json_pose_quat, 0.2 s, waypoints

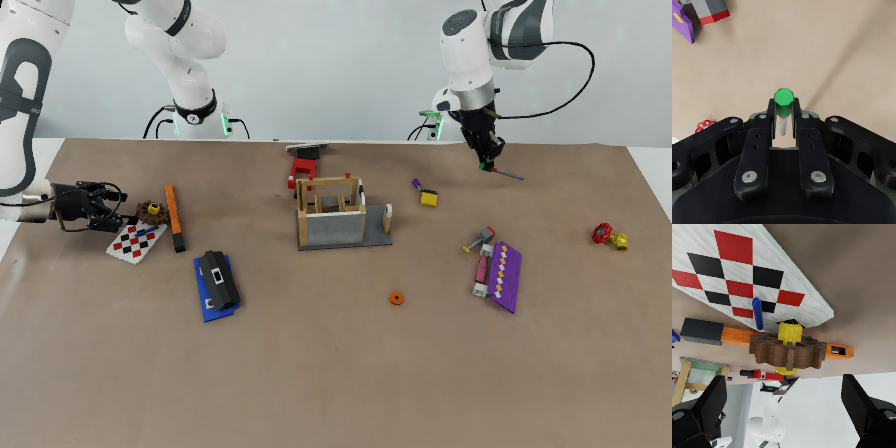R 442 -464 67, -37 70 -61, -84 -53 -10, 88. L 332 362 118, 21 38 -90, -88 -33 -34, 17. Camera 1073 -34 853, -60 3 -80, 2 100 3
{"right": {"position": [0.442, -0.464, 0.067], "rotation": [0.252, -0.796, 0.414, 0.363], "gripper": 0.088}, "left": {"position": [0.332, 0.362, 0.118], "rotation": [0.223, -0.815, 0.535, 0.018], "gripper": 0.017}}

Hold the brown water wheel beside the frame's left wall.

{"right": {"position": [0.434, -0.459, 0.040], "rotation": [0.262, -0.744, 0.450, 0.419]}, "left": {"position": [0.333, 0.363, 0.135], "rotation": [0.176, -0.873, 0.453, -0.036], "gripper": 0.000}}
